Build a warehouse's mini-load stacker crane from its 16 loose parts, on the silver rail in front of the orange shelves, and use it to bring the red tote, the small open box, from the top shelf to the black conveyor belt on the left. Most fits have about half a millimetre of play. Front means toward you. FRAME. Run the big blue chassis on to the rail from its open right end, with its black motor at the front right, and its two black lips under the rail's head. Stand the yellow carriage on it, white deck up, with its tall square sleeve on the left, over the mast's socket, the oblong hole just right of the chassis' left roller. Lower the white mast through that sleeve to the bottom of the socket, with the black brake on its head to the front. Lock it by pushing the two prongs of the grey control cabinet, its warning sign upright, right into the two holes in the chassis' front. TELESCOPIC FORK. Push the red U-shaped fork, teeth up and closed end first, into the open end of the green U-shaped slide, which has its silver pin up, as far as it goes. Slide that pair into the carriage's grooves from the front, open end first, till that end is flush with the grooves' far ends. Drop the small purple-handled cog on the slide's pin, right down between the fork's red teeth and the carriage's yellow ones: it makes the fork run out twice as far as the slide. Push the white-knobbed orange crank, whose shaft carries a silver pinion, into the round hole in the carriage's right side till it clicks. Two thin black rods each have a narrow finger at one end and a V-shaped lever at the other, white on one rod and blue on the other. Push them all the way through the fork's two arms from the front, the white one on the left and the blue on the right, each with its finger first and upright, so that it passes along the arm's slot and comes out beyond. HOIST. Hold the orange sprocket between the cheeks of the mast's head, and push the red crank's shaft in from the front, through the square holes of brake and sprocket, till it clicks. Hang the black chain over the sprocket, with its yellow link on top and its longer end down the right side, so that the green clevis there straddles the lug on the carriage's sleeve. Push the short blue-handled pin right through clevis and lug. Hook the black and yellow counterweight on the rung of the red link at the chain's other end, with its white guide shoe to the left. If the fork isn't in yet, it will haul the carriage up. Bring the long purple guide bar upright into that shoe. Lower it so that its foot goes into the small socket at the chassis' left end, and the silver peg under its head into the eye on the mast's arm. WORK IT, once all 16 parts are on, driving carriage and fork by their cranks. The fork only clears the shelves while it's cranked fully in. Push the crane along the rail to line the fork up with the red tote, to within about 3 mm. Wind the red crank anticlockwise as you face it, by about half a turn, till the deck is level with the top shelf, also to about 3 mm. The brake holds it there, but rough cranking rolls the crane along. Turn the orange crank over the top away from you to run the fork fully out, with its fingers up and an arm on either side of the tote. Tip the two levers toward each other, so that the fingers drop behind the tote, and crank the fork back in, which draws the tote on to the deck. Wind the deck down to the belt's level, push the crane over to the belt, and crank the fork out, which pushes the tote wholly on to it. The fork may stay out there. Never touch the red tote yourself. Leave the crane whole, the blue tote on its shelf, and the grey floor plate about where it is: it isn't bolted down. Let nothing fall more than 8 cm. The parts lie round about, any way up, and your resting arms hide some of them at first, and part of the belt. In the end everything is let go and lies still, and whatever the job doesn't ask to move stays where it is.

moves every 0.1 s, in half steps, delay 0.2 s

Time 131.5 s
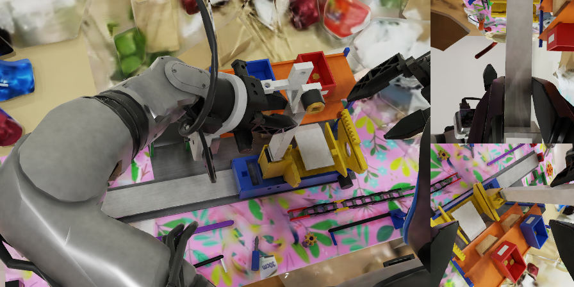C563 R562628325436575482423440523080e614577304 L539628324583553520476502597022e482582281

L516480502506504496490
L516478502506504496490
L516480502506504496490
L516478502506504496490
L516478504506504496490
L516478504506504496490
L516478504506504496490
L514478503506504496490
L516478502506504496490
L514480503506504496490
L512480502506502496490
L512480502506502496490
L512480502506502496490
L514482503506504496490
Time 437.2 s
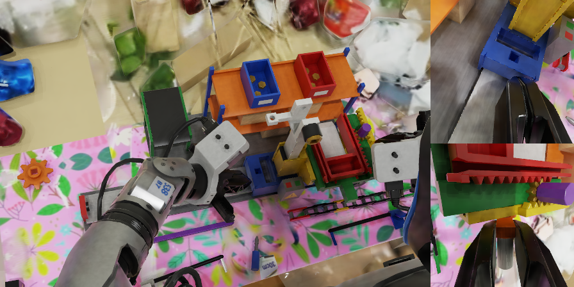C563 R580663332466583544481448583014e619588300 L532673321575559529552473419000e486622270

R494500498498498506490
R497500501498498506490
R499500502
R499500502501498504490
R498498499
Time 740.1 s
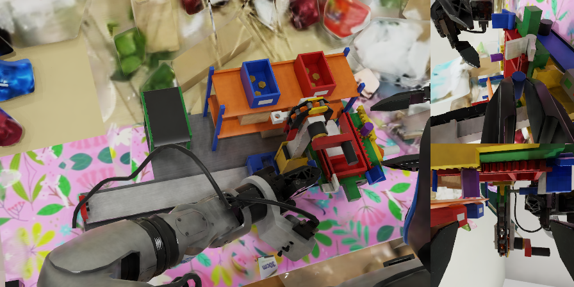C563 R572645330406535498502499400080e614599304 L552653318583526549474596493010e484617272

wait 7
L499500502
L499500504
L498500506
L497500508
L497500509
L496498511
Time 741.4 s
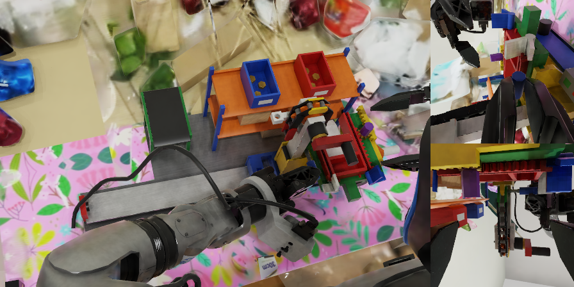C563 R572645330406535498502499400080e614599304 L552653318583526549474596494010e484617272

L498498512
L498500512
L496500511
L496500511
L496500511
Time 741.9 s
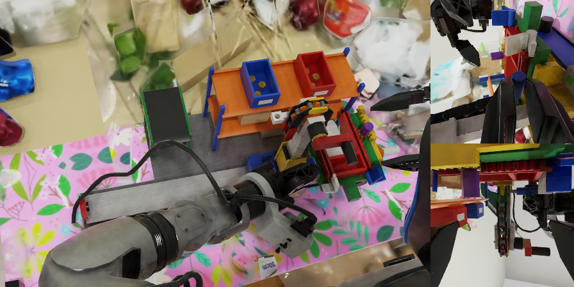C563 R572645330406535498502499400080e614599304 L552653320584525549474596494010e484617273

L495500513
L496500511
L496500511
L495500513
L495500513
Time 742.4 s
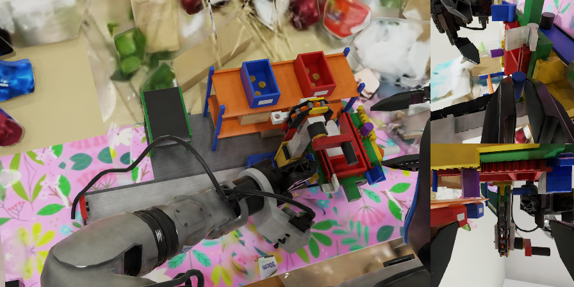C563 R572645330406535498502499400080e614599304 L552653321584525549474596494010e485617274

L495500513
L496500511
L497500509
L497500508
L497500508
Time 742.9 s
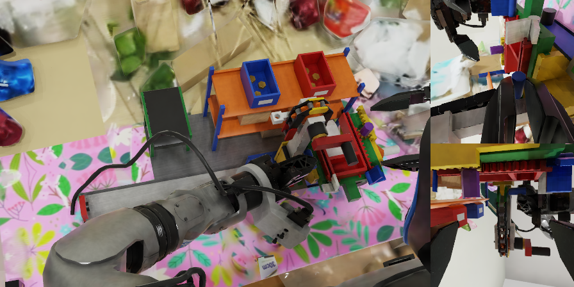C563 R572645330406535498502499400080e614599304 L551653322584525549474596494010e485617275

L498500506
L498500506
L498500506
L498500506
L498500506
L496500505
L497500503
L499500504
L499500504
L496500505
L499500504
L499500504
L497500503
L497500503
L499500504
L499500504
L497500503
L499500504
L499500504
L497500503
L499500504
L499500504
L499500504500498500521
L499500504500498500521
L499500504500498500516
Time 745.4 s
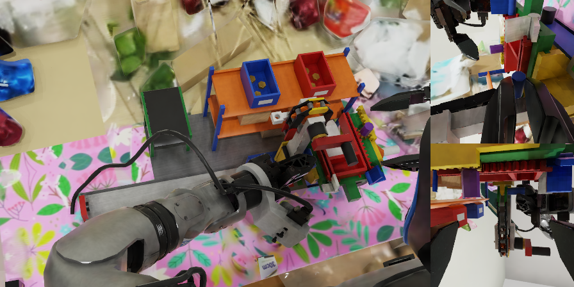C563 R572645330406535498502499400080e614599304 L551653323583525549474596494014e485617275

L499500502
hold
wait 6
L489496496
L479494488
L468486478
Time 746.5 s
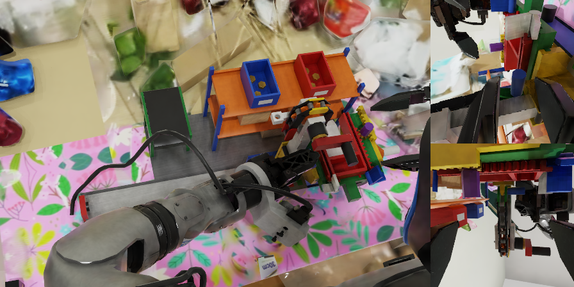C563 R572645330406535498502499400080e614599304 L550653323583526550474596494030e484616274

L463482467
L465452468505502487500
L474426471508500473500
L477416475511496464500
L475418476511494457500
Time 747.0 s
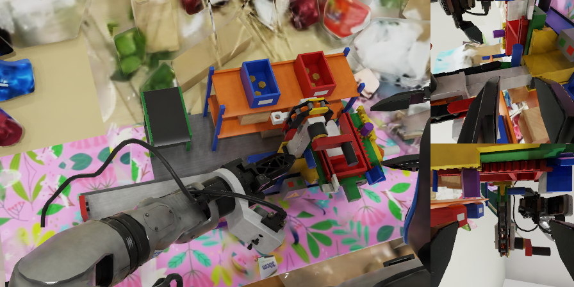C563 R572645330406535498502499400080e614599304 L540646319582520553479598496030e478611268

L468428476510492455500
L466434477510492455500
L466444477510490455500
L465448479509488457500
L463454478507488456500
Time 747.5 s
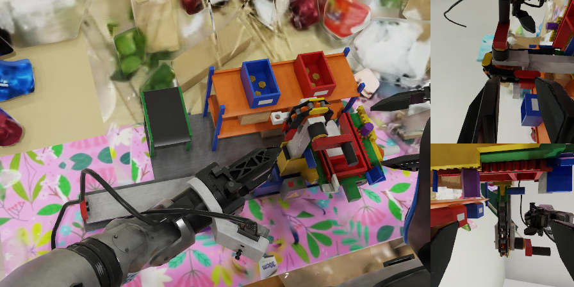C563 R572645330406535498502499400080e614599304 L533631314580489559511599504030e474608260

L461458479507486456500
L461464477507486456540
L461468479507484458540
L459472479507484458536
L459474479505482457517
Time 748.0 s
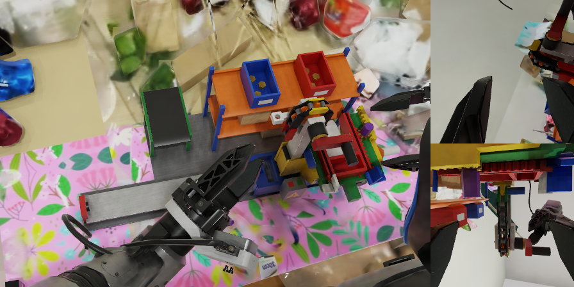C563 R572645330406535498502499400080e614599304 L524623310564461566542590513063e474609255

L461478479504482459506
L461482479504482459500e508524471
L461486479504482459500e512528468
L460486481504482459500
L476488489505488474500
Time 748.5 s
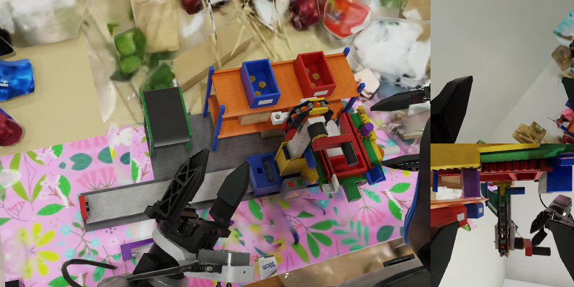C563 R572645330406535498502499400080e614599304 L515619305538442573565572524079e475612251

L479494488502488477500
L479498486500488477500
L478500485501488475500e514522467
L487500489500494483500e514522467
L488498491502496488500
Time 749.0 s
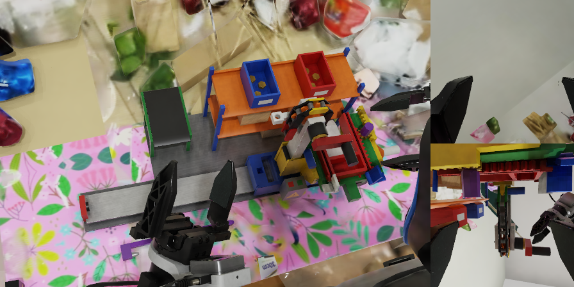C563 R572645330406535498502499400080e614599304 L509617303516435574575557534079e477616247

L490496492504496489500
L489502490499494485500
L487504489498492482500e517516472
L489504490497492484500e520518469
L495500492500498489500
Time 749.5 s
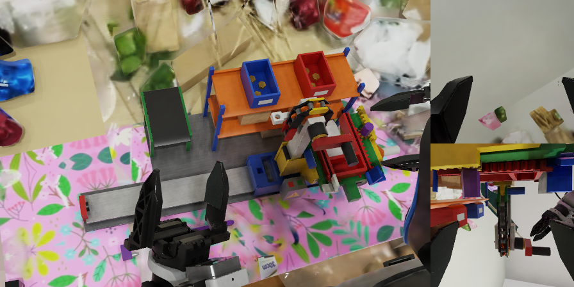C563 R572645330406535498502499400080e614599304 L505617301504433574578548539079e479619243

L501498496
L506502496
L506504496
L506504496
L508504496
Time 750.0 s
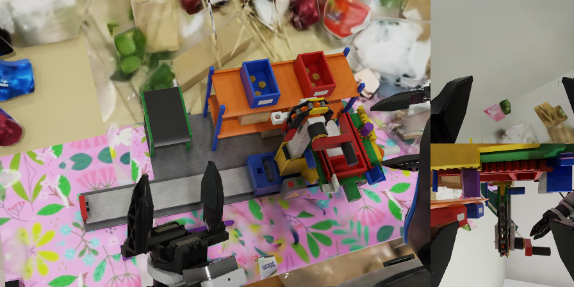C563 R572645330406535498502499400080e614599304 L504617301499432573579544542079e481621240

L508504496
L506504496
L506504496
L506504496
L506504496
L506504496
L506504496
L505504498
L503504497
L503502499
hold
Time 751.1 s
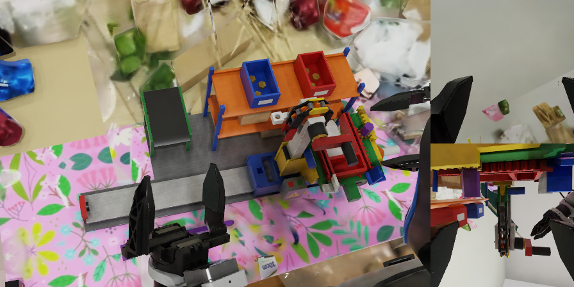C563 R572645330406535498502499400080e614599304 L504617301500432574580545541079e482622239

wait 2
L488502493500490487500
L475506487501482473500
L464508483500474464500
L457508482501472462500e534524465
L457508482501472462500
L457508484503472463500
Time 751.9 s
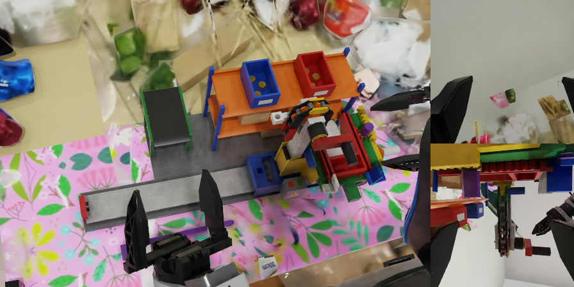C563 R572645330406535498502499400080e614599304 L500619297479435573581531550079e485624236

L457510484502472465500
L457516482500472464500
L457518482500472464500
L460522481498470463500
L460526481498470463500e549518477
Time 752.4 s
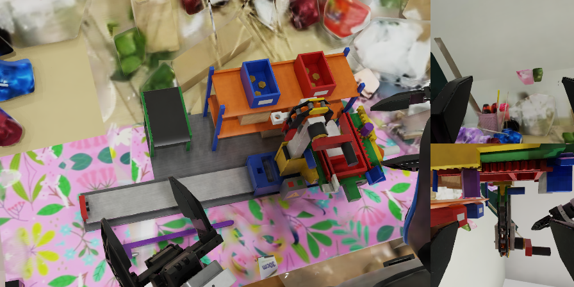C563 R572645330406535498502499400080e614599304 L492623293448445565574509567079e494629230

L461528479498470465500e550516480
L460530481497470467500
L462530482496470469500
L463536480493468466500
L463540478493466466500e555514495
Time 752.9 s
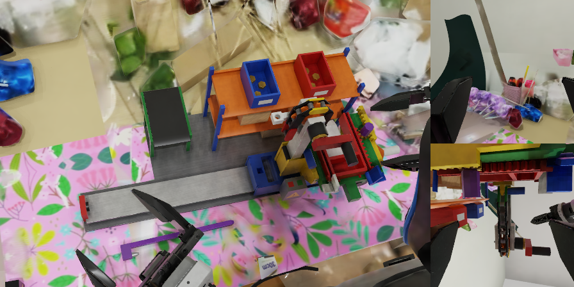C563 R572645330406535498502499400080e614599304 L483629289422464551557493582079e504632227

L463544478493466466500e563514495
L463544478493468468500
L462544482491470471500
L466550481489468471500
L469554480490466469500e549514524
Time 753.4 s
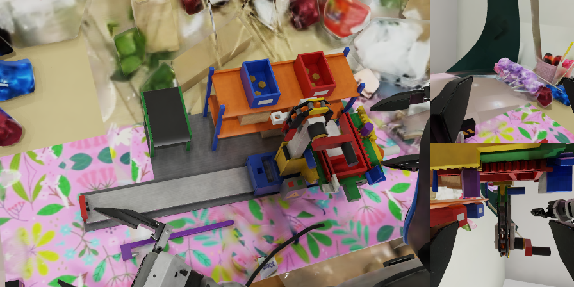C563 R572645330406535498502499400080e614599304 L476639284405488530531486594079e513635228

L468558478490466469500e556512527
L468560478489466471500
L464558481488468474500
Re500500500 L481542487490480481500e510506525
L482546485490478479500e515506529
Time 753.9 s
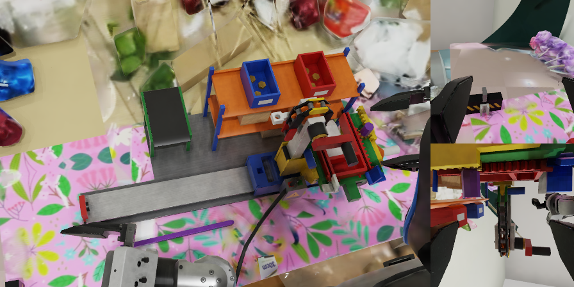C563 R572645330406535498502499400080e614599304 L469651280401511504503488599079e520638234

Re500500500 L489532490494486487500e504504518
L486540491493484485500
L490534492494488487500
L492538493497486486500
L494538494496488488500
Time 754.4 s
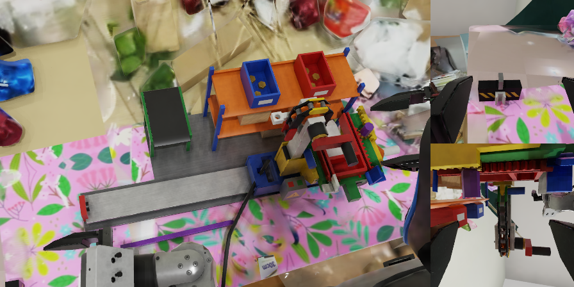C563 R572645330406535498502499400080e614599304 L465659277403521490488494599079e520639239

L493536495497488490500
L495530496496490492500
L499524497498492493500
L501520498498494493500
L500518500500494494500
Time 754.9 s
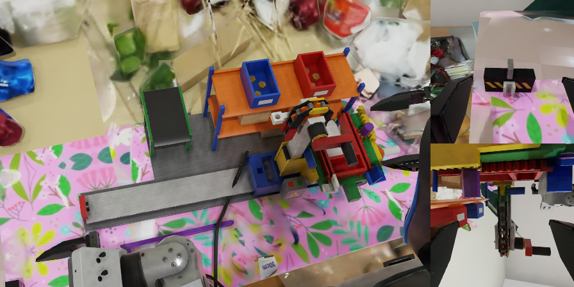C563 R572645330406535498502499400080e614599304 L463665276406527481480499598079e519640243

L499518502500496494500
L499518502499496496500
L501514503
L502506505
L504502508
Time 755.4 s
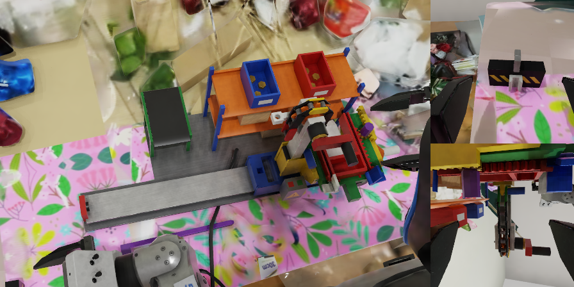C563 R572645330406535498502499400080e614599304 L462669274407529476475501597079e519640245

L504500508
L504500508
L504500508
L504500508
L504500508
L504500508
L504500508
L502500505
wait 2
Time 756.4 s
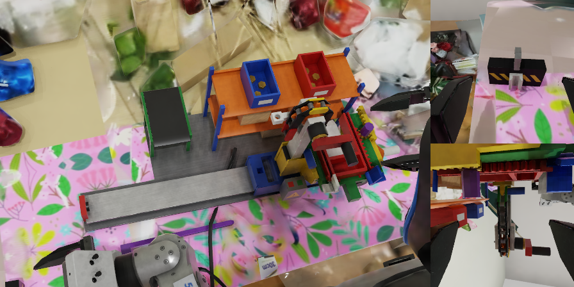C563 R572645330406535498502499400080e614599304 L462669275408530476475500597079e518640245

L496504501503502486500
L489508500505504474500
L485510499508506467500
L484512496508506467500e505500493
L486512497509506465500e507500498
L484510492506504466500
L477510494504504478500
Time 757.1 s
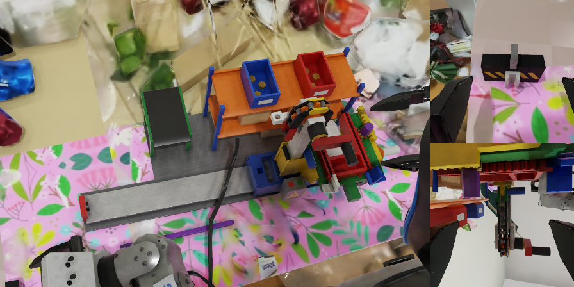C563 R572645330406535498502499400080e614599304 L461672275416551482479500598079e517640244

L478512496502502490500
L486510497
L488510493
L485508495
L482508496
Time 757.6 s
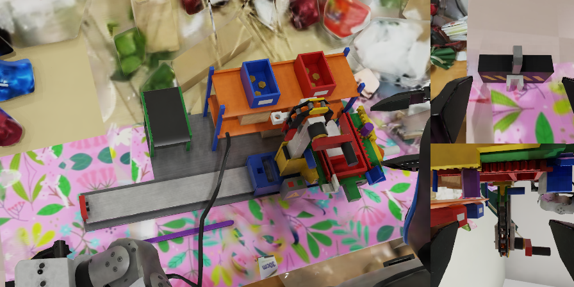C563 R572645330406535498502499400080e614599304 L457674274421559484481501598079e516640244

L489506496e504500508
L491506497e504500506
L488504493
L486504493
L487502495
